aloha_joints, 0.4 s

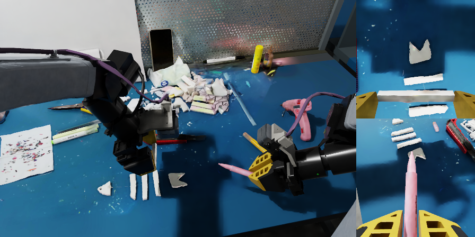R joints -28 97 50 -62 -55 -109, 248 -208 91, 23 81 -54, 95 -30 -5, 11. L joints -26 106 76 -49 25 63, 313 2 95, -2 -47 -88, -100 2 1, 69. Camera -90 -30 579, 72 -5 -69, -7 -100 0
[-0.445, 1.843, 1.334, -0.848, 0.445, 1.099, 0.74, -0.493, 1.686, 0.869, -1.079, -0.966, -1.900, 0.11]

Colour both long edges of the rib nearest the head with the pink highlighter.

[-0.480, 1.827, 1.232, -0.943, 0.047, 1.018, 0.69, -0.507, 1.687, 0.888, -1.056, -1.019, -1.891, 0.00]
